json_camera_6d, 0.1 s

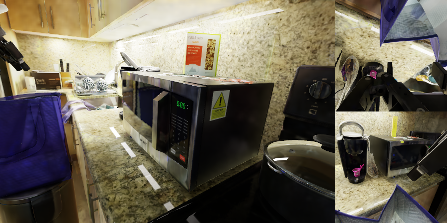R -558 -165 625, 26 73 63, -86 -12 49, 60. Camera 328, 5 -96 -28
{"arm": {"position": [-0.558, -0.165, 0.625], "rotation": [-0.434, 0.672, -0.600, -0.864, -0.121, 0.489], "gripper": 0.060}}

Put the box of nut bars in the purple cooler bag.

{"arm": {"position": [-0.485, -0.228, 0.625], "rotation": [-0.527, 0.744, -0.410, -0.747, -0.176, 0.642], "gripper": 0.064}}
